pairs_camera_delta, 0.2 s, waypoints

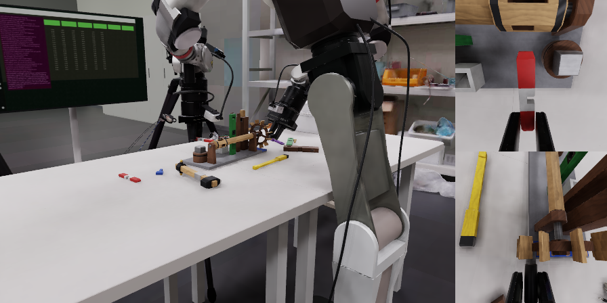R 169 -59 1329, -50 86 -8, -74 -37 56, 15. L -109 -55 1222, 1 97 23, -64 19 -75, 15. Camera 316, 0 -97 -24

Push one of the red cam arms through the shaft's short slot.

R: position x=+1 y=-10 z=-3 rotation rx=-0.1 ry=+0.0 rz=+0.2 grip=-6 | L: position x=+9 y=+4 z=-3 rotation rx=+0.4 ry=+1.0 rz=+0.6 grip=-15
